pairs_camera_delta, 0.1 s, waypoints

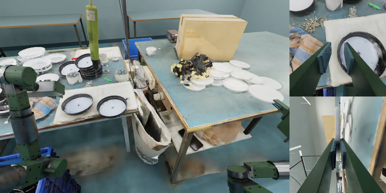R 623 30 651, -9 -63 77, 0 77 64, 8. L -425 -4 671, -3 21 98, 100 -7 5, 26. Base. Head 0 40. Camera 522, 0 -77 -64

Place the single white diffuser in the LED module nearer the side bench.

R: position x=-17 y=-21 z=+5 rotation rx=-0.2 ry=+0.4 rz=+0.9 grip=-8 | L: position x=+0 y=+0 z=+0 rotation rx=+0.1 ry=-0.2 rz=+0.0 grip=-1 | base forward=+0 left=+0 turn_left=+0.0 | head pan=+0.0 tilt=-0.2
